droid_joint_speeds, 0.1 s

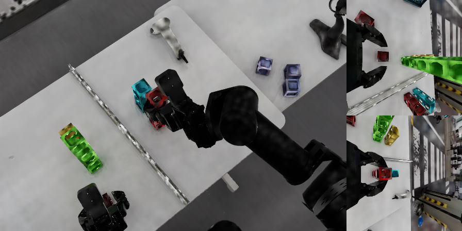R joints -7 -22 7 -119 -62 64 -49, 510 -224 187, 70 -4 -71, -5 -100 0, 44. L joints -11 28 -42 -110 67 45 57, 407 67 73, 57 -10 -82, -18 -98 0, 73. Camera 153 16 1167, 28 -23 -93, -64 -77 0

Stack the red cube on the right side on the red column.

[0.04, -0.01, 0.20, 0.20, 0.35, -0.37, 0.22, 1.00, 0.02, -0.04, -0.09, 0.22, -0.20, -0.15, -0.18, 0.23]
